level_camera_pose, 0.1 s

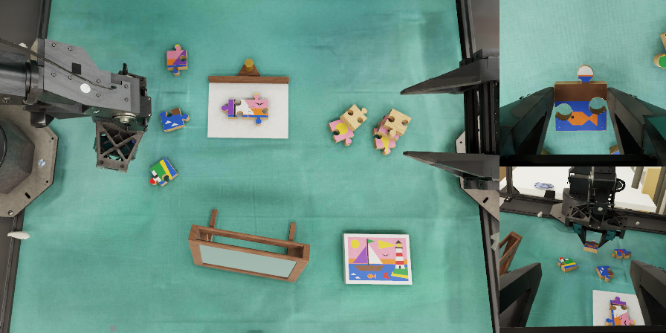R 186 396 128, -100 5 -1, -2 -16 99, 65. L -226 616 179, -35 94 5, 15 0 99, 37. Camera 664, 0 98 19, 100 0 0
R547599282400505499498484599065 L444654295465594505515500599037

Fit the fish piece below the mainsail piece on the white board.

L452653296472595511535500594026
